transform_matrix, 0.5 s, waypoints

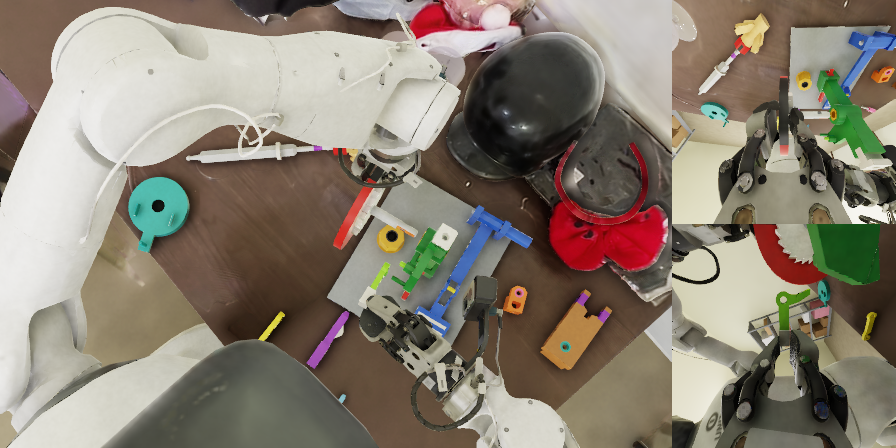R 292 17 230, 1 99 -17, -27 -16 -95, 13. L 436 136 193, -8 -2 -100, 22 -98 0, 13. Camera 203 -3 1264, 13 12 -98, 69 -72 0
right matrix: 0.963 -0.269 0.011 0.292 -0.056 -0.161 0.985 0.017 -0.264 -0.950 -0.170 0.230; gripper: 0.013
left matrix: 0.972 0.219 -0.083 0.436 0.219 -0.976 -0.017 0.136 -0.085 -0.002 -0.996 0.193; gripper: 0.013

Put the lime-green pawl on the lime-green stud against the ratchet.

right matrix: 0.965 -0.264 0.003 0.308 -0.034 -0.114 0.993 0.018 -0.262 -0.958 -0.119 0.201; gripper: 0.000
left matrix: 0.972 0.219 -0.083 0.436 0.219 -0.976 -0.015 0.135 -0.085 -0.003 -0.996 0.194; gripper: 0.000
